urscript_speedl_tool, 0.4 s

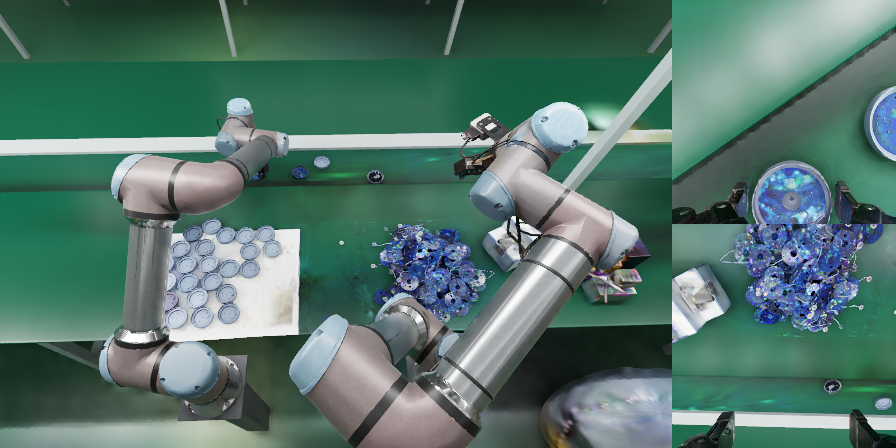R 346 629 579, 1 87 50, -100 3 -3, 88. L -304 1057 963, 0 100 -1, -84 0 55, 70. Camera 1062, 1 83 56, 100 -1 0

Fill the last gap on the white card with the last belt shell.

speedl(in_tool([0.000, 0.000, 0.000, 0.00, 0.00, 0.00]), a=5) # right
rq_move(0) # right
speedl(in_tool([0.000, -0.001, -0.014, 0.00, 0.00, 0.00]), a=5) # left
rq_move(22) # left
